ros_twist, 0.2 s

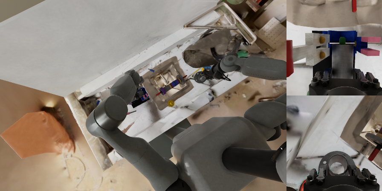R 291 -407 89, 5 1 -100, 81 59 5, 48. L 440 143 109, -16 4 -99, -99 4 16, 48. Camera 264 182 1069, 16 -9 -98, -52 -85 0

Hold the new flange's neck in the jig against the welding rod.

right_twist: {linear: {x: 0.039, y: 0.013, z: 0.000}, angular: {x: -0.61, y: -0.46, z: 0.19}}
right_gripper: {position: 0.003}
left_twist: {linear: {x: 0.000, y: 0.000, z: 0.000}, angular: {x: 0.00, y: 0.00, z: 0.00}}
left_gripper: {position: 0.037}
